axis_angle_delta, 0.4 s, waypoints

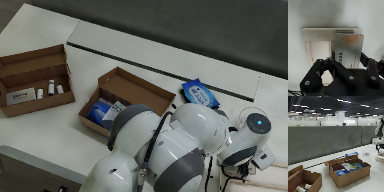R 480 -361 82, 2 -9 -100, 99 17 0, 63. Camera -11 -160 1253, 47 17 -86, 34 -94 0

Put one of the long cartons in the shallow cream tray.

position: 0.5 -2.5 -1.7; rotation: 0.23 0.18 0.96 1.5; gripper: 2.3
